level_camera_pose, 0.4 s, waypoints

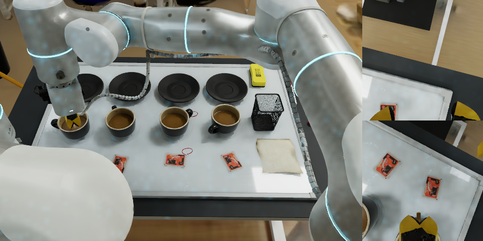R -308 712 566, 0 99 -15, -90 -6 -44, 4. L -398 721 405, 0 100 0, -98 0 -19, 67. Camera 831, 1 77 64, 100 -1 0
R423678392500599485410494456004 L400680351500600500402500481067

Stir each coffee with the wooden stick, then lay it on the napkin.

R418674395497595470404489476000 L400680351500600500402500481068
